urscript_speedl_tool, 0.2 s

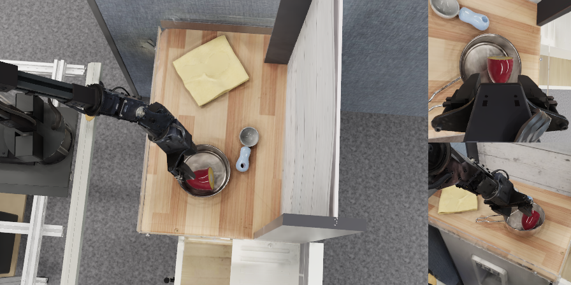R -47 893 162, 45 81 -38, -1 -42 -91, 49. Camera 959, 0 98 22, 100 0 0

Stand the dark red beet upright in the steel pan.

speedl(in_tool([0.008, 0.003, 0.029, 0.00, 0.00, -0.01]), a=5)
rq_move(37)
